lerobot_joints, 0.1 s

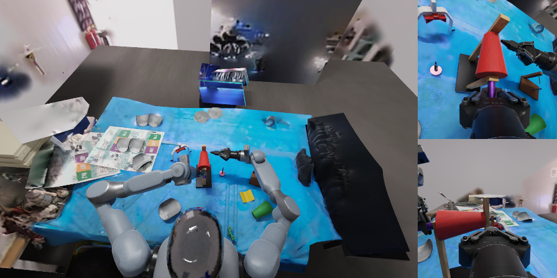R joints -2 58 -28 53 54 2 -65, 641 -27 216, 16 97 -16, 98 -17 -5, 0. L joints -15 -45 44 -118 -152 6 -69, 480 5 216, 42 -39 -82, 8 -89 46, 19. Camera -56 -20 1242, 62 1 -79, 6 -100 3
{"right_j1.pos": -2.0, "right_j2.pos": 57.8, "right_j3.pos": -28.3, "right_j4.pos": 52.8, "right_j5.pos": 54.2, "right_j6.pos": 2.0, "right_j7.pos": -64.8, "right_grip.pos": 0, "left_j1.pos": -14.9, "left_j2.pos": -45.3, "left_j3.pos": 43.6, "left_j4.pos": -117.8, "left_j5.pos": -152.5, "left_j6.pos": 5.6, "left_j7.pos": -68.7, "left_grip.pos": 19}

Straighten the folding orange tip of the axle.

{"right_j1.pos": -2.0, "right_j2.pos": 57.8, "right_j3.pos": -28.3, "right_j4.pos": 52.8, "right_j5.pos": 54.2, "right_j6.pos": 2.0, "right_j7.pos": -64.8, "right_grip.pos": 0, "left_j1.pos": -9.4, "left_j2.pos": -38.7, "left_j3.pos": 41.5, "left_j4.pos": -119.7, "left_j5.pos": -151.3, "left_j6.pos": 6.6, "left_j7.pos": -56.6, "left_grip.pos": 6}
